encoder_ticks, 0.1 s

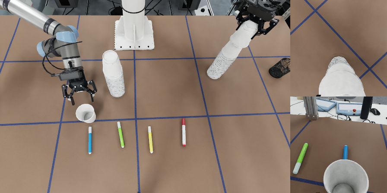R joints 27 -77 98 -47 64 58, 542 -263 105, 75 11 -66, 16 -99 2, 88. L joints -59 -81 -143 -73 -127 2, 329 484 328, 0 1 -100, -72 -70 0, 71. Camera 840 -15 825, -41 7 -91, 6 100 5
2353,1172,3159,1518,2774,2706,88,1374,1122,416,1213,600,2076,71

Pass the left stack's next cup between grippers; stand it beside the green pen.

2353,1172,3159,1518,2774,2706,88,1327,1078,382,1322,578,2128,72
